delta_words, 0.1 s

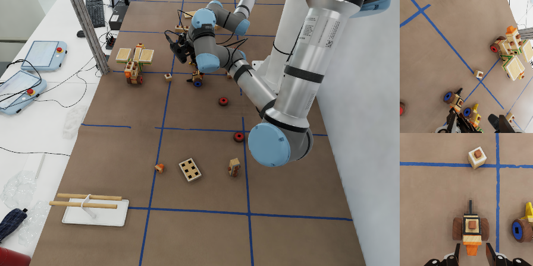R 8 916 1058, -6 100 2, 3 -2 100, 45. L -55 724 927, -24 84 49, -61 -52 60, 65. Camera 1007, 0 82 58, 100 0 0

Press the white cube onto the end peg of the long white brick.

R left 17 up 33 away 3 ccw 21 tipleft 1 open 1 L right 0 open 1
